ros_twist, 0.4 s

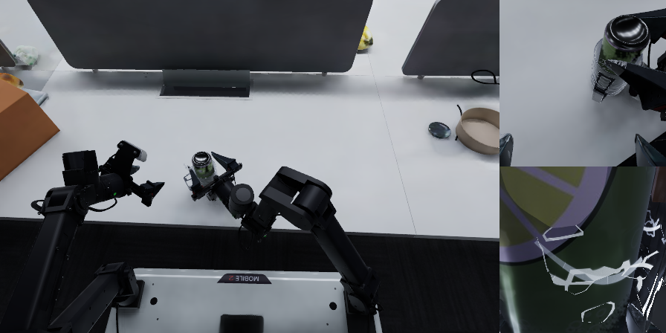R 342 125 127, 75 65 14, -66 75 1, 80. L 257 251 182, 64 -41 -65, -52 -85 1, 88. Camera -139 -45 833, 55 4 -83, 3 -100 -3

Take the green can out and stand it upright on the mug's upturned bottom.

right_twist: {linear: {x: 0.000, y: 0.001, z: 0.001}, angular: {x: 0.01, y: 0.00, z: 0.00}}
right_gripper: {position: 0.046}
left_twist: {linear: {x: 0.000, y: 0.000, z: 0.000}, angular: {x: 0.00, y: 0.00, z: 0.00}}
left_gripper: {position: 0.088}
